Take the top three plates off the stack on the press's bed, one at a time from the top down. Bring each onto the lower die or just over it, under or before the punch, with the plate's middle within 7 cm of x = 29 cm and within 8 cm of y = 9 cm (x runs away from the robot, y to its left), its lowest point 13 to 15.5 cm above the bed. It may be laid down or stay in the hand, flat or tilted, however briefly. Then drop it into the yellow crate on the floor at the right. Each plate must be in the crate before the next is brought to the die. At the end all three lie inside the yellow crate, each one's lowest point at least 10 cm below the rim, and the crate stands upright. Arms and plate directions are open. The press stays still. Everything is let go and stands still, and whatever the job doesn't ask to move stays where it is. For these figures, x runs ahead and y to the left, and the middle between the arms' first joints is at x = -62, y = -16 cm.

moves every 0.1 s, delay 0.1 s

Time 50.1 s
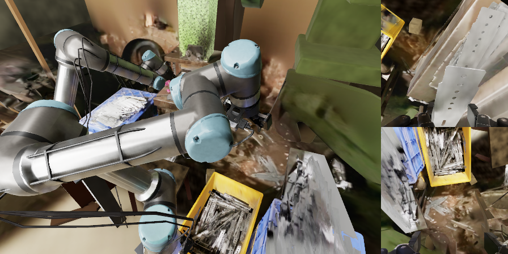C542 R546603364529588538422500562087 L485669535563576515480497598050

L553496531500477500490
L552503533500476500490
L543505528500480500490
L535505523500484500490
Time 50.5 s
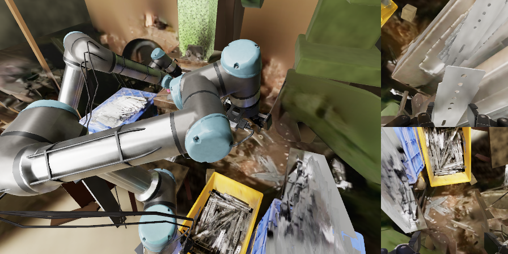C542 R546603364529588538422500562087 L497667542559576526463497593050

L523504515500489500490
L514503509499494500490
L507503505499497500490
L504503503
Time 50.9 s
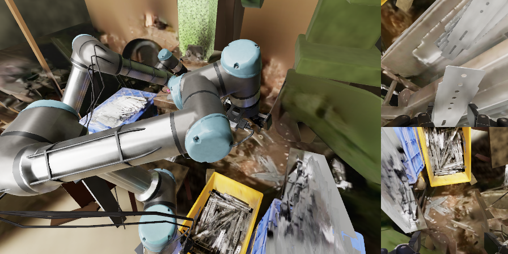C542 R546603364529588538422500562087 L504667546556576532453497588050

L502503501
L501502501
L501502500
hold
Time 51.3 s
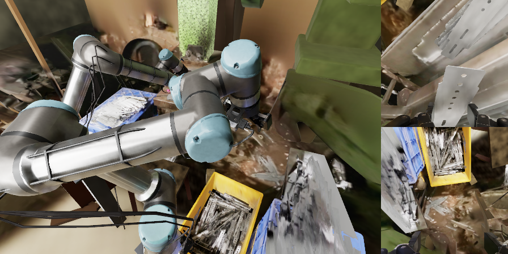C542 R546603364529588538422500562087 L504667547556576532453498588050

hold
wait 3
L500499495
L500499489
L500499473500502500490
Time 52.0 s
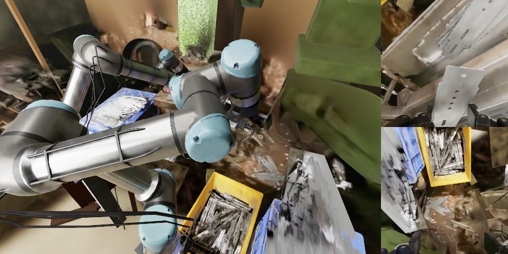C542 R546603364529588538422500562087 L505668547556577532453498588050

L501497458500503500490
L502496436499505501490
L502496419498506501490
L504498405498507501490
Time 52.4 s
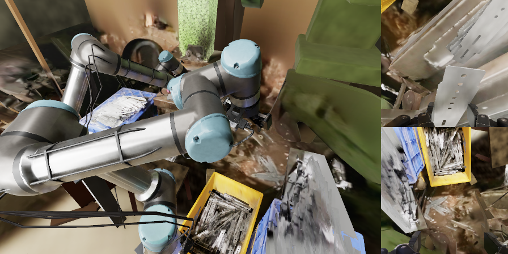C542 R546603364529588538422500562087 L505668537556577530455498589050

L506501396498508502490
L511510392498509502490
L515518391498510502490
L521531395499510502490
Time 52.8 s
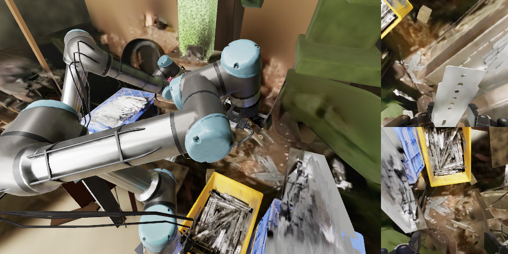C542 R546603364529588538422500562087 L507669513557578525461499592050

L526542400499510502490
L531552406499510502490
L534559411499511502490
L536566414499511502490
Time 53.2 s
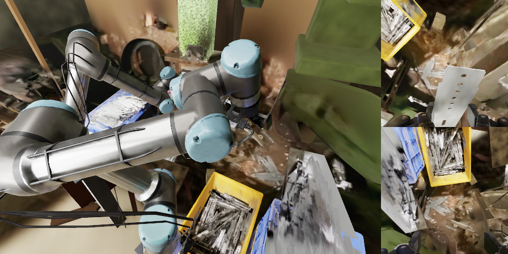C542 R546603364529588538422500562087 L514678489558580519469500595050

L538569416500511502490
L539570417500510502490
L539571418500510502490
L539571418500510502490
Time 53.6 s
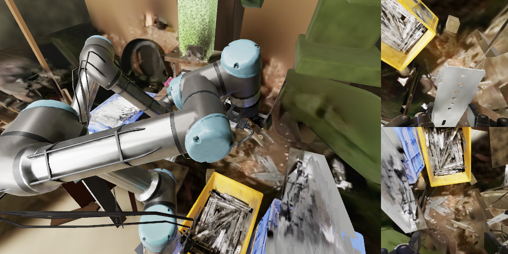C542 R546603364529588538422500562087 L523694468558581513478500598050

L539571418500510502490
L540572419500511502490
L539573420500511502490
L538577423500511502490
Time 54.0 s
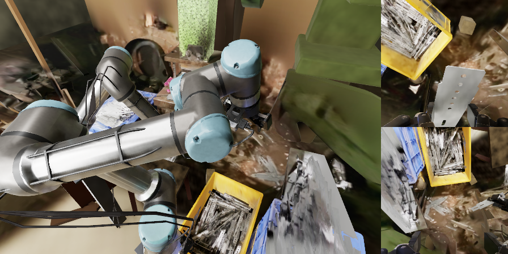C542 R546603364529588538422500562087 L533711449557582508487500599050

L537579425500510502490
L535583429500510502490
L533586432500510502490
L531590436500510503490
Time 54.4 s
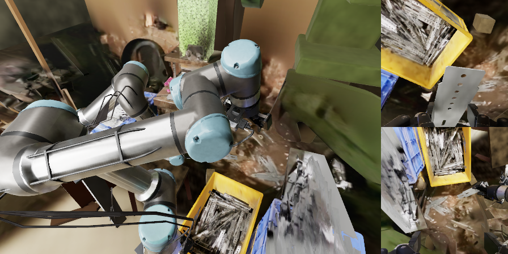C542 R546603364529588538422500562087 L542730430556583503496500600050

L529593440500510503490
L527597444500509503490
L525600447500509503490
L523601452500509503490
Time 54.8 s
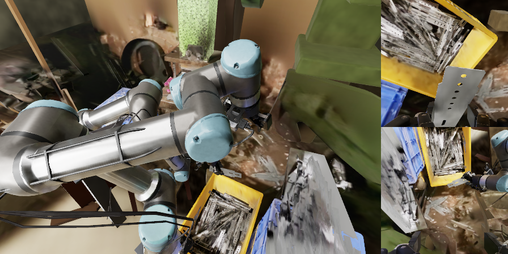C542 R546603364529588538422500562087 L549752416554584498504500600050

L521601455500509503490
L518592461500508503490
L515583466500507503490
L512564474500505503490
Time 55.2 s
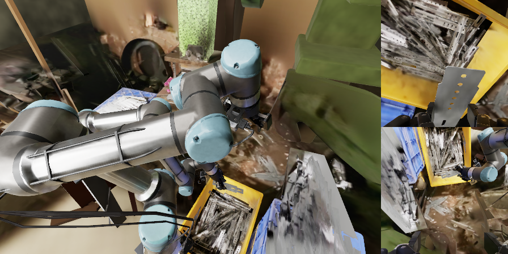C542 R546603364529588538422500562087 L555776405552586494511500599050

L509548481500504502490
L505529488500503501514
L503515493500502501512
L501507497500501500512
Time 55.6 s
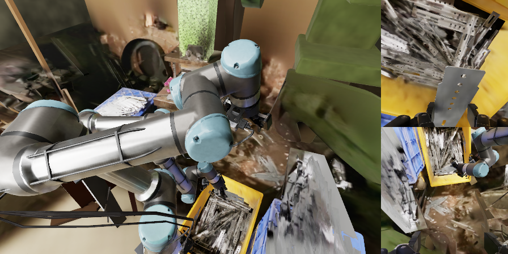C542 R546603364529588538422500562087 L557788400550586492515500599050

L501503498500500500512
L500501499500500500509
hold
hold
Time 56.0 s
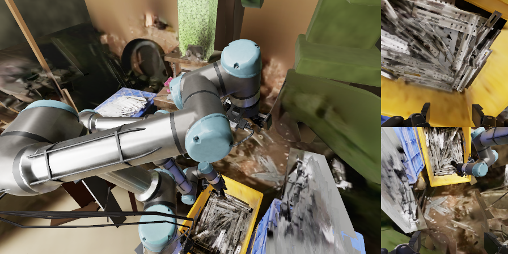C542 R546603364529588538422500562087 L557790399550587492515500599062

hold
hold
L498495503
L497491506
L492477514501499499500
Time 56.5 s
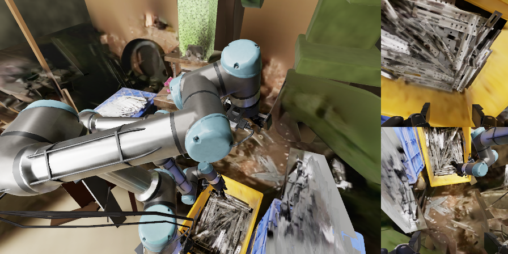C542 R546603364529588538422500562087 L557790399549587492515500599062

L489462522501498498500
L482443532501496498500
L476429541500495497500
L471418548500495497500
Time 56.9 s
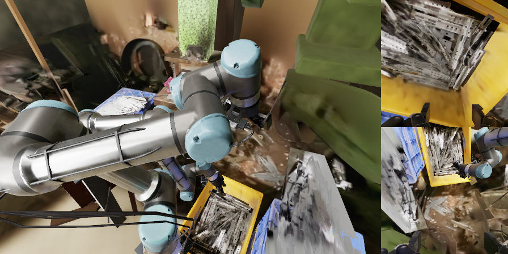C542 R546603364529588538422500562087 L554782403550586493514500599062

L467411554500494496500
L463409558500494496500
L460409562501494496500
L457412566501494496500
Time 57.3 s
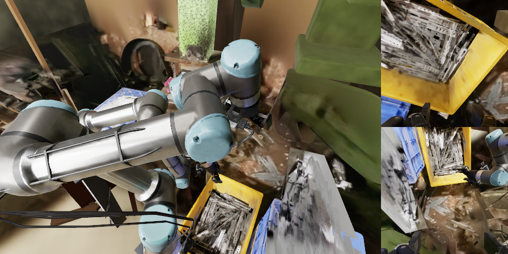C542 R546603364529588538422500562087 L547762416553585496509499600062

L455415569501494496500
L453420573501494496500
L451424576500495496500
L449429579500495496500
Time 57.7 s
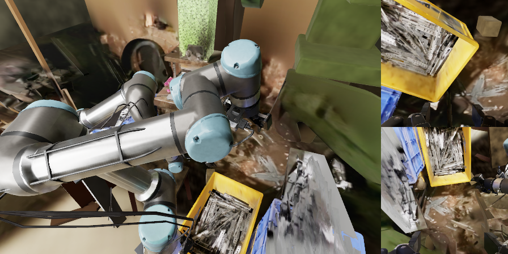C542 R546603364529588538422500562087 L537742432556583499504498600062

L447433582500495496500
L445438584500495496500
L444441586501495496500
L443444587501495497500
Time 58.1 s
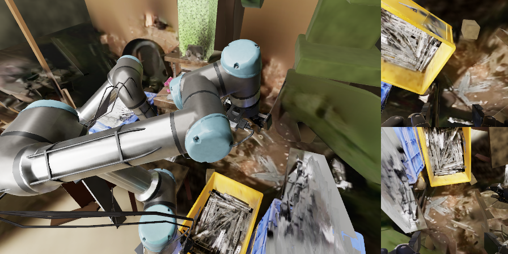C542 R546603364529588538422500562087 L524726451558581502499498600062

L442446588501495497500
L442446588501495497500
L442447588500495497500
L442447588500495497500
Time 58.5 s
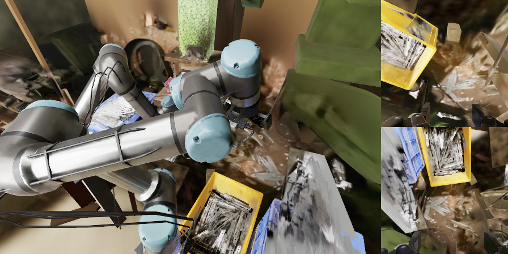C542 R546603364529588538422500562087 L511713473560580505495498600062

L442447588500495497500
L442449589500495497500
L442450590501495497500
L445456594501496497500
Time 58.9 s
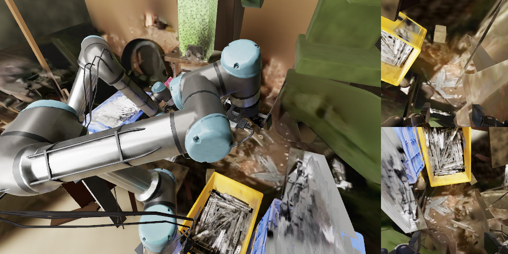C542 R546603364529588538422500562087 L497701494561579507491498600062

L446463598501496497500
L450475601501497497500
L453485603500498498500
L461496594
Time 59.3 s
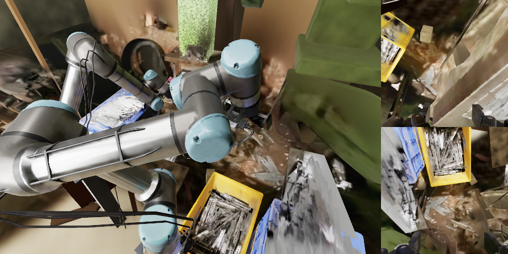C542 R546603364529588538422500562087 L484692517563577510487498599062

L467504585
L475506566
L482507550
L488505533
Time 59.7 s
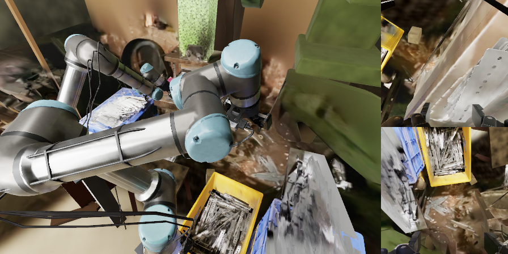C542 R546603364529588538422500562087 L476692537563577510486498599062

L493503520
L496502511
L498501505
L499500502
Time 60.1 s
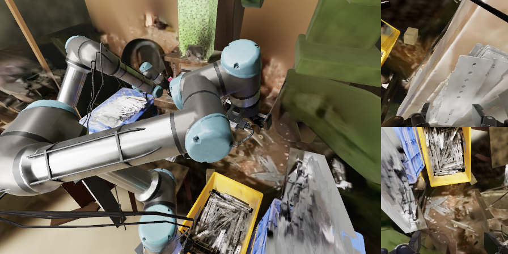C542 R546603364529588538422500562087 L474693543564577510486498599062

hold
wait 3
L500504502
L501508505
L501511507
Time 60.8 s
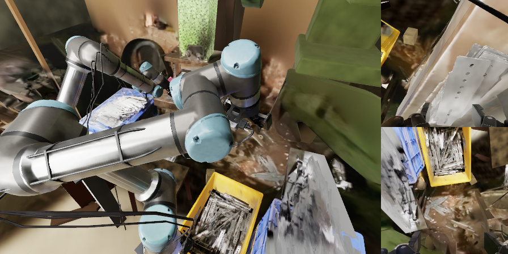C542 R546603364529588538422500562087 L474693544564577510486498599062

L501514508
L501513507
L501512506
L501510504
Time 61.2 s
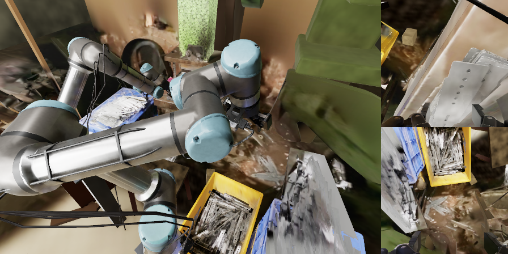C542 R546603364529588538422500562087 L474696546563577510486498599062

L501508503
L500505501
L500503501
hold
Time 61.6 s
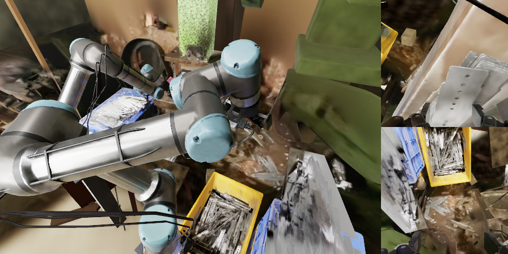C542 R546603364529588538422500562087 L474698546564577510486498599062

hold
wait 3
L500500500501500500481
L500500500501500500481
L500500500500500500481
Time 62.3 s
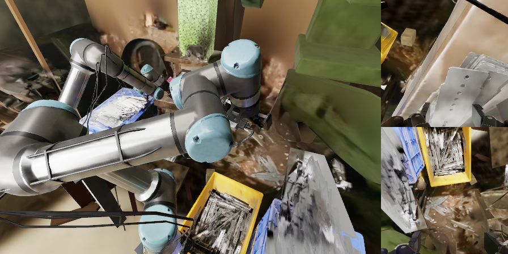C542 R546603364529588538422500562087 L474699547564576510486498599062

hold
L500501499500500500491
L499502499
L499502499
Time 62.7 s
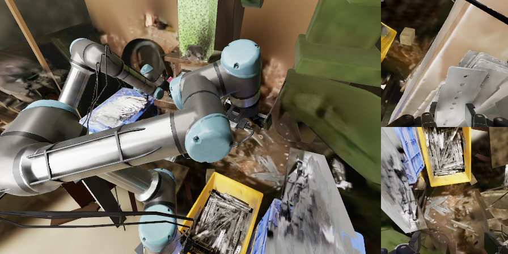C542 R546603364529588538422500562087 L474698547564576511486497599043

L499502499
L499502499
L499502499
L499502499
L499502499
L499500499
L499498499
L499495498
L499492498
L499490497
L499489497
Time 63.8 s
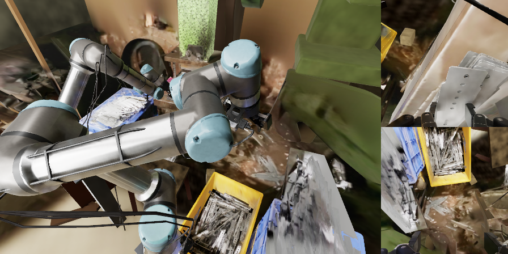C542 R546603364529588538422500562087 L474698547564576511486497599043

L499491497
L500494498
L500496498
L500497499
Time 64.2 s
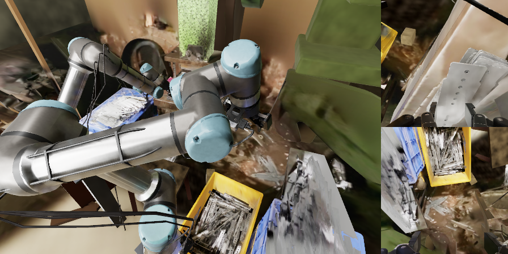C542 R546603364529588538422500562087 L474696546564576511486497599043

L500498499
L500498499
hold
hold
hold
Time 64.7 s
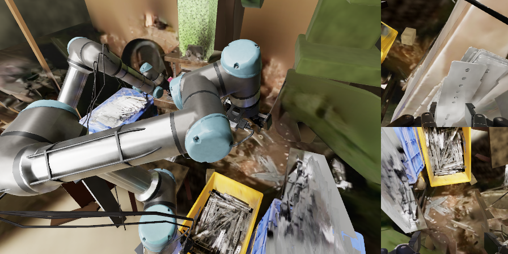C542 R546603364529588538422500562087 L474695546564576511486497599043

hold
hold
L500502502500501500516
L500504504500501500516
L500506505500501500516
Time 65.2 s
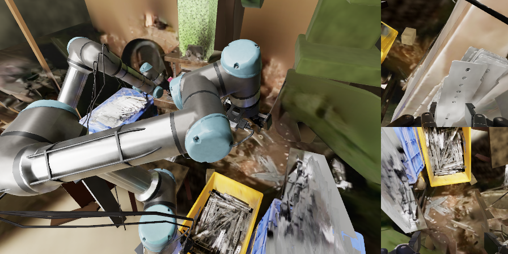C542 R546603364529588538422500562087 L474695546564576511486497599043

L500508506500501500516
L499510505500501500506
L499510504
L499509502
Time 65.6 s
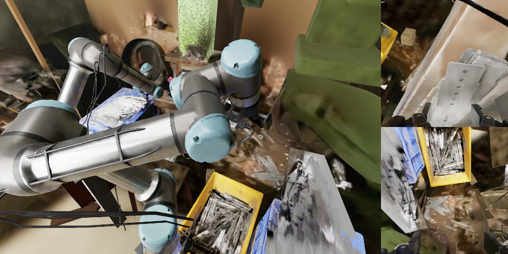C542 R546603364529588538422500562087 L474697547564576510487497599060

L500508502
L500506501
L500504501
L500503501
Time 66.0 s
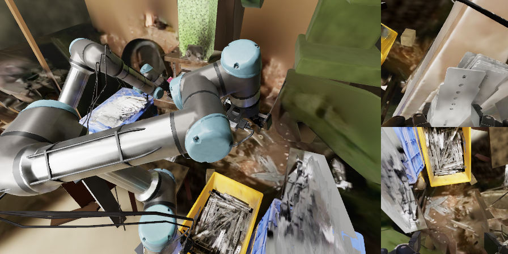C542 R546603364529588538422500562087 L474698547564576510488497599060

L500502501
L500502501
hold
hold
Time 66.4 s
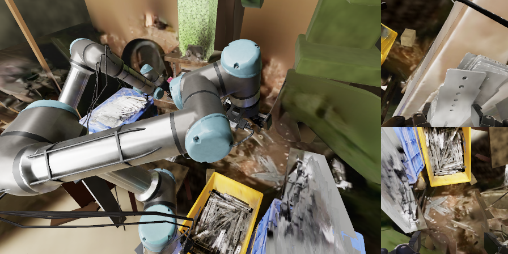C542 R546603364529588538422500562087 L474699547564576510488497599060

hold
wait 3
L500499500500500500484
L500499500500500500484
L500499500500500500484
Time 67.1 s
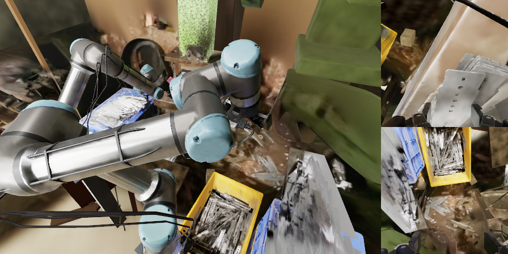C542 R546603364529588538422500562087 L474699547564576510488497599060

hold
L500500500500500500493
L500500500500500500493
L500500500500500500493
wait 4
L500498500
L500496500
L500493499
L500490499
